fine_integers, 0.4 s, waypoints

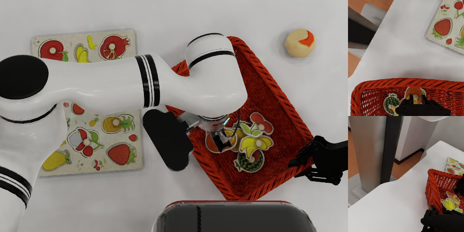R 174 -174 80, -19 72 -67, 81 51 31, 14. L 236 -27 54, -11 -14 -98, 87 47 -16, 22. Camera 139 39 851, 17 2 -99, 1 -100 -2
17374,-17404,7967,-10502,-22351,-8385,1399,23629,-2687,5419,-15837,-26769,2784,2249

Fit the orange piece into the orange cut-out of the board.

17381,-17402,7976,-10489,-22373,-8395,1022,23452,-2923,4396,-15871,-26735,2780,2300
